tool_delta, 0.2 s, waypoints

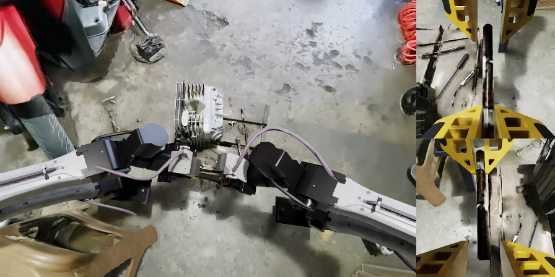R 47 607 83, -73 67 12, 18 2 98, 25. L -41 607 96, 77 63 -10, -13 0 -99, 8. Camera 1054, 0 96 29, 100 0 0

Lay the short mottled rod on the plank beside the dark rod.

R476531490473491531501 L495502502502496495492
